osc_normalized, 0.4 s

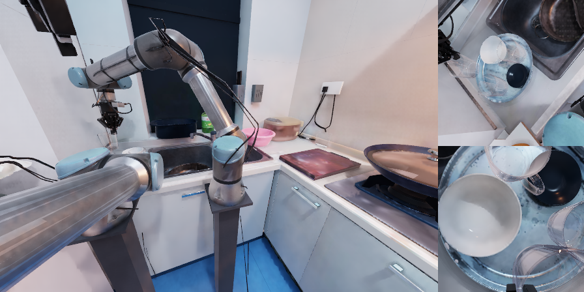R 452 326 386, -11 4 -99, -85 51 11, 7. L -20 169 695, 52 24 -82, -58 -61 -54, 87. Camera -425 -63 607, 89 -25 -38, -26 -97 1

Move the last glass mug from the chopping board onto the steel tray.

[0.002, 0.009, -0.347, 0.000, 0.000, 0.032, 1.00, 0.000, 0.000, 0.000, 0.000, 0.000, 0.000, -1.00]
